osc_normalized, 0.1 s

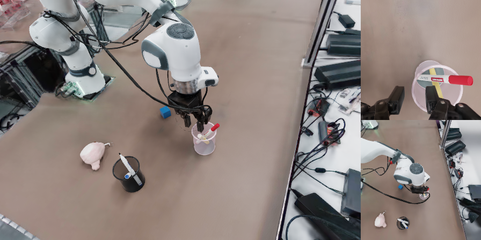R 644 -137 104, 3 0 -100, 99 -11 3, 34. Camera 902 -625 751, -36 57 -74, 90 43 -11

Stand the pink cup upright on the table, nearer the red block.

[0.001, 0.000, -0.018, 0.000, 0.000, 0.000, -0.02]
